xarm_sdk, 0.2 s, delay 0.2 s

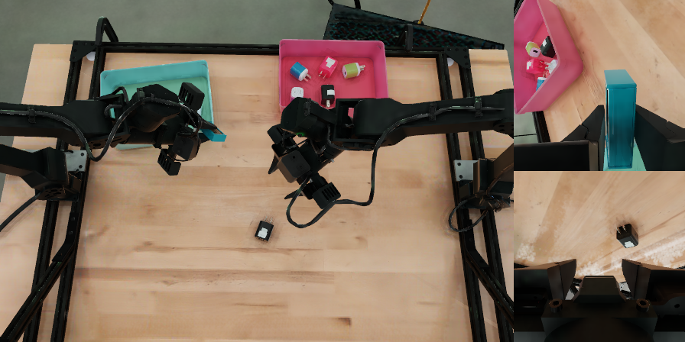R -7 -20 115, -31 54 -78, -82 -57 -7, 54. L 98 129 124, 25 -71 -66, -68 35 -64, 16. Camera -224 27 899, 29 0 -96, 2 -100 0
right.set_servo_cartesian([-6.6, -20.2, 115.3, -174.8, 38.3, -51.9])
right.set_gripper_position(579)
left.set_servo_cartesian([98.5, 129.4, 124.0, -135.9, -23.1, -138.3])
left.set_gripper_position(166)

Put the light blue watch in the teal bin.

right.set_servo_cartesian([-59.3, 0.3, 78.2, -179.2, 29.7, -22.7])
right.set_gripper_position(554)
left.set_servo_cartesian([137.5, 219.7, 114.5, -164.5, -23.2, -95.9])
left.set_gripper_position(0)
